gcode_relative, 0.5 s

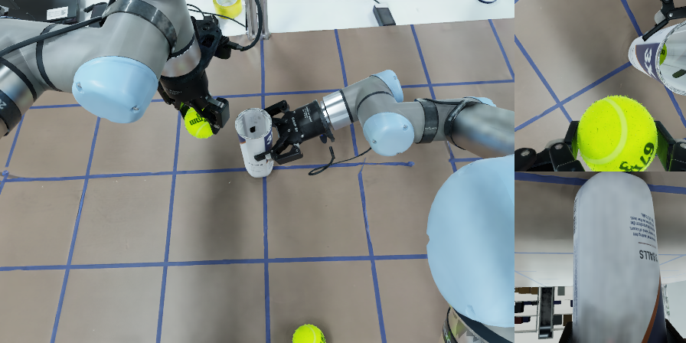R 557 14 130, -17 92 -34, -98 -18 0, 73. L 545 109 249, 0 0 -100, -49 -87 0, 66. Camera 187 -29 799, 41 5 -91, -2 -100 -6

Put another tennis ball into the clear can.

T1 G91 G1 X0.2 Y0.0 Z0.8 A0.0 B0.0 C0.0 S33.5
T2 G91 G1 X-3.0 Y-53.1 Z29.6 A0.0 B0.0 C0.0 S26.1
